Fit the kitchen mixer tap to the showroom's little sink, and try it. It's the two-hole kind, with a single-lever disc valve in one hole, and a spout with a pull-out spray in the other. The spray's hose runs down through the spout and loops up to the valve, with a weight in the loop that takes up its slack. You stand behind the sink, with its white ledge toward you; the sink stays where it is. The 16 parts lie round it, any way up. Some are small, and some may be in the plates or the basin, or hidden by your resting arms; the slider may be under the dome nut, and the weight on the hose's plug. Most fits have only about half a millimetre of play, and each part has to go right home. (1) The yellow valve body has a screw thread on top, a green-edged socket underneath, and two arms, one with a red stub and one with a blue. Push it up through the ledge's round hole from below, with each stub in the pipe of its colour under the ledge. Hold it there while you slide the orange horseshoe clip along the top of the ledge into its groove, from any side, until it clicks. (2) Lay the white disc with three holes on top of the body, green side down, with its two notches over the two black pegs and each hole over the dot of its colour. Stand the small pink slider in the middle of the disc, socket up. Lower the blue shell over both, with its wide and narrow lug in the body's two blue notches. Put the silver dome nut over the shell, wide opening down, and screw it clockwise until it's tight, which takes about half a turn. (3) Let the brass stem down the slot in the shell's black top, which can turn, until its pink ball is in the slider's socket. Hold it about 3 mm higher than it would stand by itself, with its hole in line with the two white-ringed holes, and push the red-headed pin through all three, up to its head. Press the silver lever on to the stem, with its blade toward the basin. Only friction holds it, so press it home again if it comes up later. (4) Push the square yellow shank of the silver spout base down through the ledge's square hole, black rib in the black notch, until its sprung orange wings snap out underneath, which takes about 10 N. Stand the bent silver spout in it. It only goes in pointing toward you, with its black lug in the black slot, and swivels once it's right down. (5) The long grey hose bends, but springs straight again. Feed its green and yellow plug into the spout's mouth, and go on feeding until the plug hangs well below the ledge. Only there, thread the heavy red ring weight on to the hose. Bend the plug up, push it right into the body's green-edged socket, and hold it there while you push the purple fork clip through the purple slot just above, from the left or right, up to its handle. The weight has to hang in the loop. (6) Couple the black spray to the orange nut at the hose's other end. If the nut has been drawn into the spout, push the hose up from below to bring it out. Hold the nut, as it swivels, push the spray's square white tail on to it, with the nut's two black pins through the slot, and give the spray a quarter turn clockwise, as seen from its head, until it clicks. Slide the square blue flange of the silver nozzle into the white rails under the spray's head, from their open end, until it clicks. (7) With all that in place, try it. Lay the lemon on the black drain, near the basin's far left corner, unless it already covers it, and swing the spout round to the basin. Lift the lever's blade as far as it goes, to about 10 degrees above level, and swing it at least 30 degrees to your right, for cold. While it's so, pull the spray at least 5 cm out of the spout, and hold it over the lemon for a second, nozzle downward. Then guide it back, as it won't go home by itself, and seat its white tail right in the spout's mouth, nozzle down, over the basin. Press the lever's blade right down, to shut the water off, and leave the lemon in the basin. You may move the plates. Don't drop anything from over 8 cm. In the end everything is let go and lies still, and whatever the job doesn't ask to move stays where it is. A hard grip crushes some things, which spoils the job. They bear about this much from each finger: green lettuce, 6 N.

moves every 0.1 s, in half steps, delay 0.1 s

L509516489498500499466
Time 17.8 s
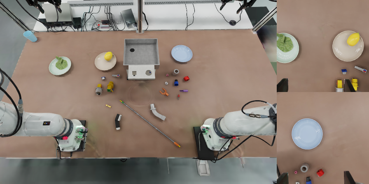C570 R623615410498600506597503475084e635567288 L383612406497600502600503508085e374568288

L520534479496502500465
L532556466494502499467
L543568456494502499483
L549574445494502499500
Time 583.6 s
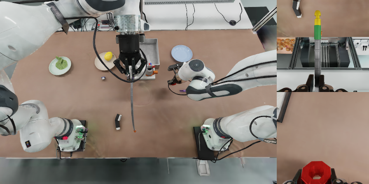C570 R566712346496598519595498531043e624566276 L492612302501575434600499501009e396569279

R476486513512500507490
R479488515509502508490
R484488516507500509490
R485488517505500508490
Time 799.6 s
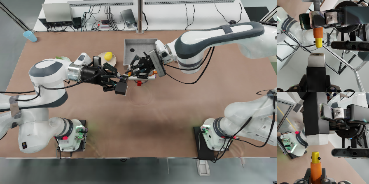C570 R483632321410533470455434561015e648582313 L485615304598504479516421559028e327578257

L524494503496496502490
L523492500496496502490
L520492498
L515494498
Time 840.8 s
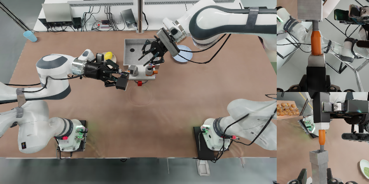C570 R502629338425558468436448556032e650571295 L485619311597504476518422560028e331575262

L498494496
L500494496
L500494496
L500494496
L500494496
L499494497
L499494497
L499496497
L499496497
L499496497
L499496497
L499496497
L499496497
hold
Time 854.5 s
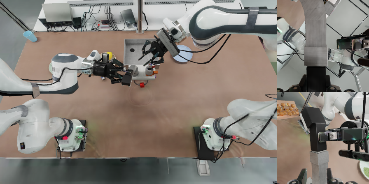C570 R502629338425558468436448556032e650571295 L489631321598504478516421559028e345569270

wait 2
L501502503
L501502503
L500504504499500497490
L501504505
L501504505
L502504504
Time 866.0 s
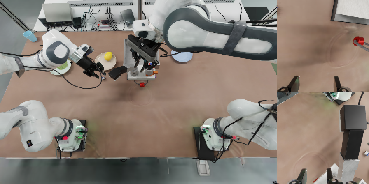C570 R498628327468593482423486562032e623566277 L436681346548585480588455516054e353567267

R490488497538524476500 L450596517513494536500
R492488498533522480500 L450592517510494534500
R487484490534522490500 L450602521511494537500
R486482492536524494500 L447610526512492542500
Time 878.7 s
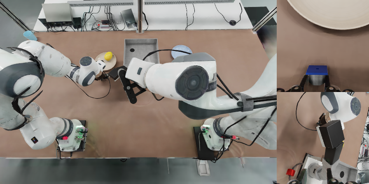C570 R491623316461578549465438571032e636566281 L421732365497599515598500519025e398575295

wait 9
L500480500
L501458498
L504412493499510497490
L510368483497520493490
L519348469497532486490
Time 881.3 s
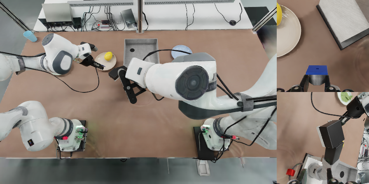C570 R491623316461578549465438571032e636566281 L432680363537591516583476449025e352567265

L539412451510548464490
L545420445508548463490
L548426443507550462490
L552436436502550462490
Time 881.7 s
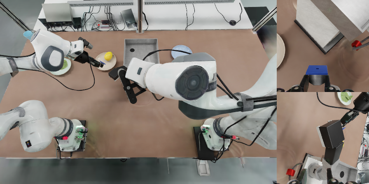C570 R491623316461578549465438571032e636566281 L436669361552584514565471430025e339571263

L554442430500552461490
L557448420498552461490
L559450414496552460490
L559452405495552457490
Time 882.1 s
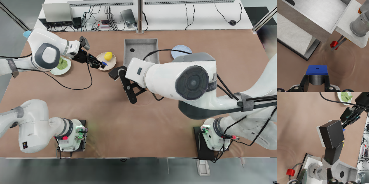C570 R491623316461578549465438571032e636566281 L442664355565576503542467416025e328577267

L559452402493552456490
L557448397493550454490
L555444393493550454490
L551440391494548452490
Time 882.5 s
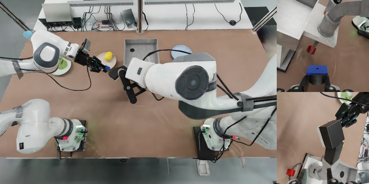C570 R491623316461578549465438571032e636566281 L449660345575565487516463409025e319585273

L546438388493546449490
L543434386494546448490
L539432381492544446490
L534426378492542444490
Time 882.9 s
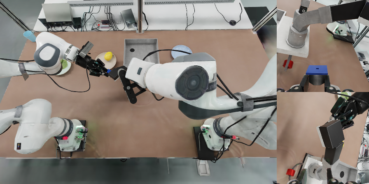C570 R491623316461578549465438571032e636566281 L455654334581551471490464407025e312594280

L530424376493542442490
L525418377493540442490e440632550
L520414377494540440490e447634550
L513414384493536442490
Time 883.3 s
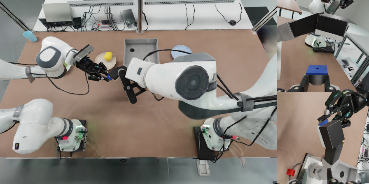C570 R491623316461578549465438571032e636566281 L458646322584533457466470411025e305606286

L509416391495534443490
L508424409492528451490
L509432424491524457490
L510444441491520464490
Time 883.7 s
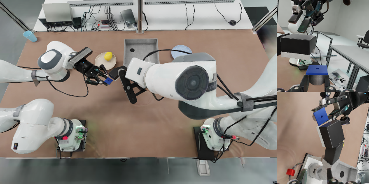C570 R491623316461578549465438571032e636566281 L460638313584515447450481416025e302617290

L512456453491518472490
L509466461492516479490e502548539
L510470468491514483490e504536535
L510472476492512486490
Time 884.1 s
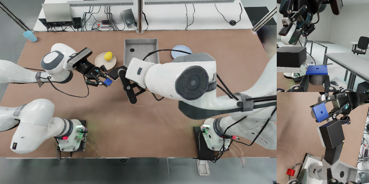C570 R491623316461578549465438570032e636566281 L462634310582506444445486418025e301623294

L507478476495512490490
L505482475493512491490
L502484473493512491490
L500484472493512491490
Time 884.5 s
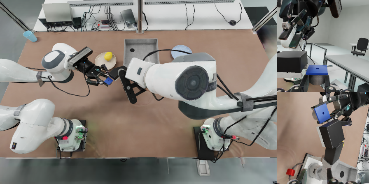C570 R491623316461578549465438570032e636566281 L462633310582505443444487418025e302623296

L500486472493512491490
L500484472492512493490
L501484471492512493490
L501484471492510493490
L501484471492510493490
L501484471492510493490
L501484471492510493490
L500484469492510493490
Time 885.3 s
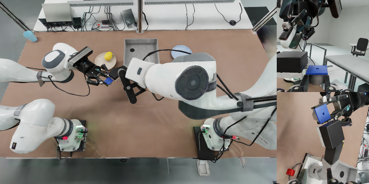C570 R491623316461578549465438570032e636566281 L463633310582504443444487418025e302623296

L499486474492510493490
L498486480494508494490
L498488485496506495490
L497488489496504495490
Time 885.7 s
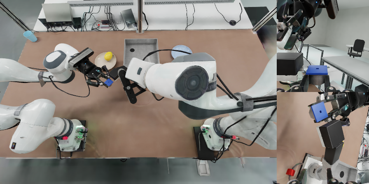C570 R491623316461578549465438570032e636566281 L463632308580503440441487420025e302624298

L496490491496504495490
L496490491498504496490
L497490489498504496490
L497490489
L497490489
L497490489
L497490489
L498492492
L499494495
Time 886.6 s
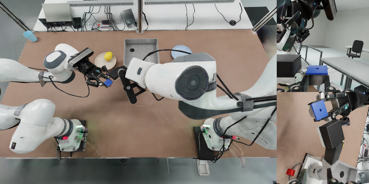C570 R491623316461578549465438570032e636566281 L463632307580502440440487421025e302625298

L498498496
hold
hold
L498504499
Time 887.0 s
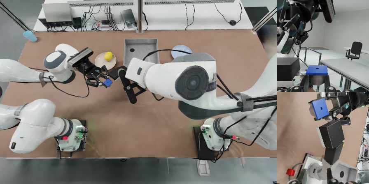C570 R491623316461578549465438570032e636566281 L463630307579500439439487421025e302626299

L498504499
L497508501
L496510502500502504490
L493512503500502507490
L491514507502502508490
L494516510502502508490
L496518514501502510490
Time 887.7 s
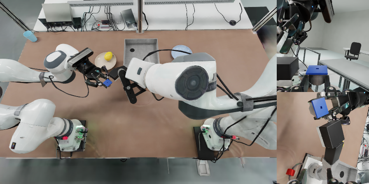C570 R491623316461578549465438570032e636566281 L462630307579499438439487422025e302627299

L499520513503502511490
L503520514504500509490
L505520510504500509490
L505520510504500509490
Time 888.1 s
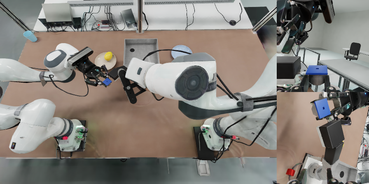C570 R491623316461578549465438570032e636566281 L462630308578499438438486422025e302627299

L507520509504500509490
L505518508504500509490
L505518508504500509490
L505520508504500509490
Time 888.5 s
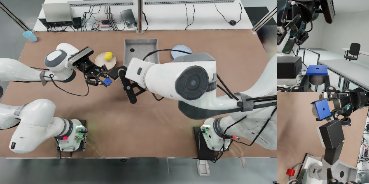C570 R491623316461578549465438570032e636566281 L462630308578499438438486423025e302627299

L503520507504500509490
L503520507504500509490
L503518507504500509490
L503518507504500509490
L503518507504500509490
L503518507504500509490
L503518507504500509490
L503518507504500509490
L502516504503500507490
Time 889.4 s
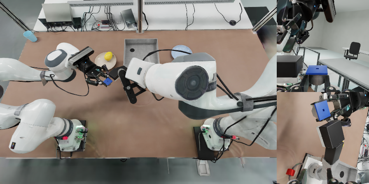C570 R491623316461578549465438570032e636566281 L462631309578500438438486423025e303627300

L502514504503500507490
L502512501503500507490
L502512501
L502510501
L502510501
L502510501
L500510500
L500510500
L500508500
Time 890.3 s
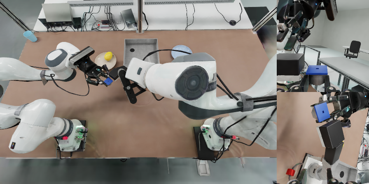C570 R491623316461578549465438570032e636566281 L462632309578501438439485422025e303626300

L500506500
L500506500
hold
hold
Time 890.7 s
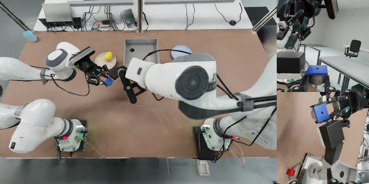C570 R491623316461578549465438570032e636566281 L463633309578502438439485422025e303625300

hold
hold
hold
hold
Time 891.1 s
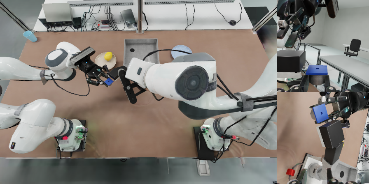C570 R491623316461578549465438570032e636566281 L463633309578503438439485422025e303625300

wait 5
L499498502
L501498503499500497490
L500496504
L501496505
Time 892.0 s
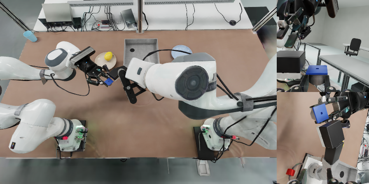C570 R491623316461578549465438570032e636566281 L463633309578504438439485422025e303624300

L501498505
L501498503
hold
hold
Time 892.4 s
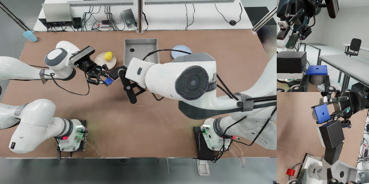C570 R491623316461578549465438570032e636566281 L463633310578504438439485422025e303624300

hold
L504500500
L506500501498500496490
L506500501
L505500503
L505500503
L505500503
L505500503
L505500503
L505500503
L505498503
L503498502
L503496502
L502496501
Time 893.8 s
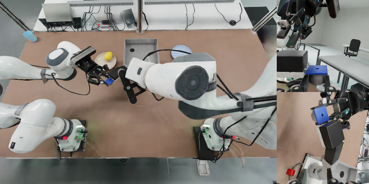C570 R491623316461578549465438570032e636566281 L463633310578503437438484423025e304625301

L502496501
L502496501
L502494501
L502494501
L502494501
L500494500
L500496500
L500496500
L500496500
L500496500
L500496500
L500494500
L500494500
L500494500
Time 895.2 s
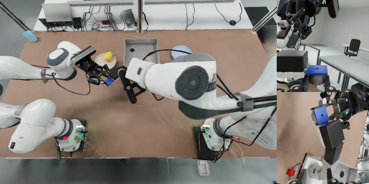C570 R491623316461578549465438570032e636566281 L463633310578503437438485423025e304625301

L502494501
L502492501499496497490
L502492501
L501492498
L499492497
L499492497
L499492497
L499492497
L499492497
L499492497
L499494497
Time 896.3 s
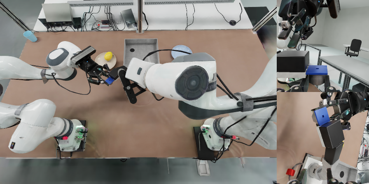C570 R491623316461578549465438570032e636566281 L463633311579503438439486422025e304625301

L499494495
L499496495
L497496493
L497496493
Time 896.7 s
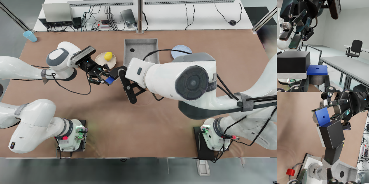C570 R491623316461578549465438570032e636566281 L464633311579502439440486422025e304625301

L497496493
L497496493
L497496493
L496496495
L497496498
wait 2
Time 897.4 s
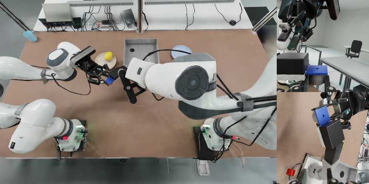C570 R491623316461578549465438570032e636566281 L464632310579502439439486422025e304626301

hold
hold
L498502499
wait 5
L500504500502502501490
L500504500
L500504500
L500504500
L500504500
L500504500
L500504500
L500504500
L500504500
L500504500
L501504503
L501504503
L501504503
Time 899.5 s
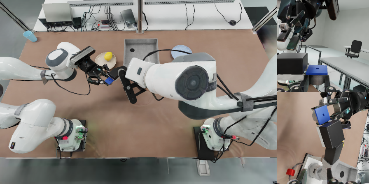C570 R491623316461578549465438571032e636566281 L463632310579502438439486422025e304626301

L501504503
L502504504
L502504504
L502504504
L502504504
L502504504
L502504504
L502504504
L501504505
L501504503
L499504502
L499504502
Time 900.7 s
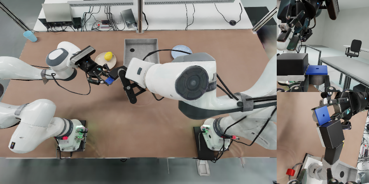C570 R491623316461578549465438571032e636566281 L464632310579502438439487422025e304626301

L499504502
L499504502
L499506502
L499508502
L499508502
L499506502
L499506502
L499506502
L499506502
L499506502
L499506502
L499506502
L499504502
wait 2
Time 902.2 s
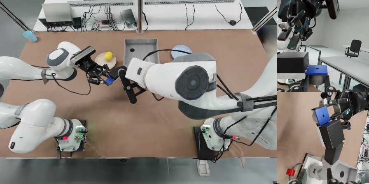C570 R491623316461578549465438571032e636566281 L463633311578502438439486422025e304626302

hold
hold
hold
L502500501
L503500502
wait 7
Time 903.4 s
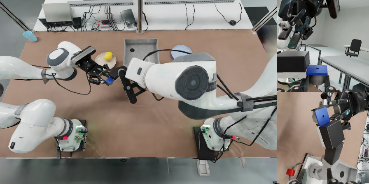C570 R491623316461578549465438571032e636566281 L464633311578502438439486422025e304625302

hold
hold
hold
L502500501499500502490
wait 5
L502500504
L502498504
L503498507
L503500507
L503500507
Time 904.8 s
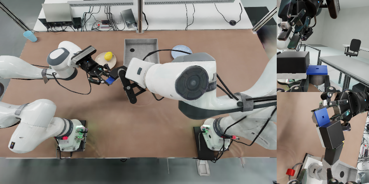C570 R491623316461578549465438571032e636566281 L464633311578502437438487422025e305625303

L503500507
L501500505
L501502505
L501502505
L501502505
L501502505
L501502505
L502502508
L502502508
L504504509498496503490
L505504510
L505504510
L505504510
L505504510
L505504510
L505504510
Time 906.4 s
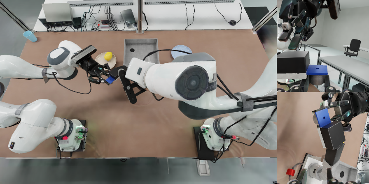C570 R491623316461578549465438571032e636566281 L464633311578502437438486423025e305625303

L505504510
L505504510
L505504510
L505502510
L505502510498496503490
L505500510496496502490
L505498510496494502490
L505498510496494502490
L505498510498494503490
L505500510498494503490
L505500510498494503490
L505500510498494503490
L505500510498494503490
L505500510
L505500510
L505498510499494502490
L505496510498494503490
L505496510498494503490
L505494510496494502490
L505494510499494502490
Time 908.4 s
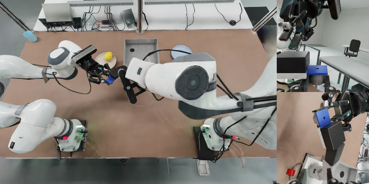C570 R491623316461578549465438571032e636566281 L464633311578502437438485423025e305625303

L505494510499494502490
L505494510499494502490
L505496510499494502490
L505496510499494502490
L505496510499494502490
L505496510499494502490
L505496510499494502490
L505494510497492501490
L505492510497492501490
L505492510497492501490
L505490510497492501490
L504490505497494501490
L502486497
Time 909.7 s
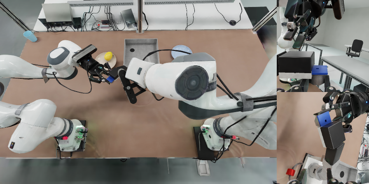C570 R491623316461578549465438571032e636566281 L465633313579503439440484421025e305625303

L501486494
L500484493
L500484493
L500484493
L500484493
L500484493
L500484493
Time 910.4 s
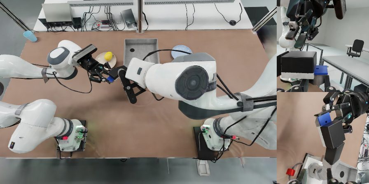C570 R491623316461578549465438571032e636566281 L465633314580503440441484421025e305624303

L498488492
L498492492
L498496492
L498496492
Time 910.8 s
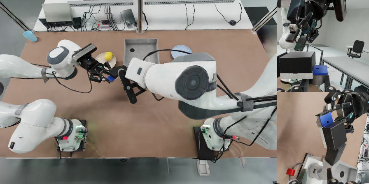C570 R491623316461578549465438571032e636566281 L465632314580503440441484421025e305624303

L498496492
L498496492
L498496492
L498496492
L497498493
L496498495
L495498497
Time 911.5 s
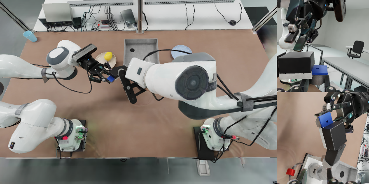C570 R491623316461578549465438571032e636566281 L466631313580503440441483421025e305624303

L496498500
L496498500
L496498500
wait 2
L497500501
L501500503498500499490
L502500504497502501490
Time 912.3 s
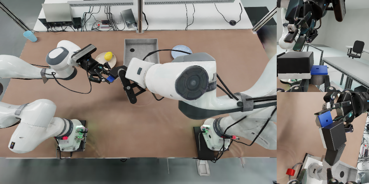C570 R491623316461578549465438571032e636566281 L465632313580503440441483421025e305624302

L504502505
L505502508496502502490
L507504509
L507504509
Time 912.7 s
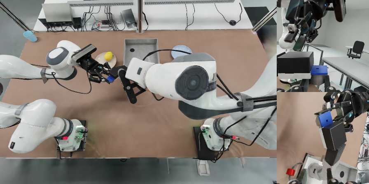C570 R491623316461578549465438571032e636566281 L465631313580503440441482421025e305624302

L507504509
L507504509
L507504509
L507504509
L507502509
L505502508
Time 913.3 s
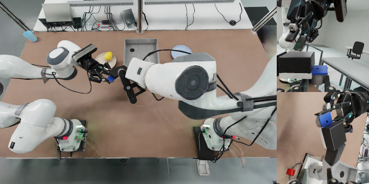C570 R491623316461578549465438571032e636566281 L466632313580502440441481421025e305624303

L502502504
hold
hold
hold
